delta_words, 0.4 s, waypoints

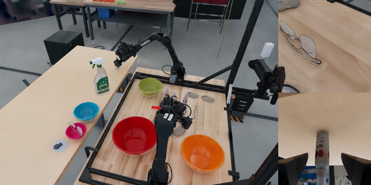R -180 878 1457, -61 71 35, -49 0 -87, 66. L 288 869 836, 80 41 44, 48 1 -88, 79. Camera 981, 0 64 77, 100 0 0

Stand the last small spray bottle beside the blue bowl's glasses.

R left 3 down 3 away 1 tipaway 0 close 6 L open 1
